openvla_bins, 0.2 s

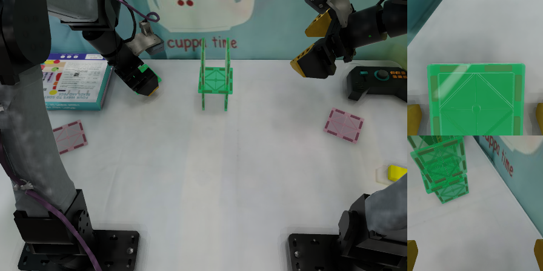R 192 -170 548, -67 6 74, 45 -76 47, 92. L -161 -149 731, 28 32 90, 64 64 -43, 92. Camera 548, -2 -53 -85

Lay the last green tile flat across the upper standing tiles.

128 128 128 128 128 128 255 128 128 128 127 128 129 138
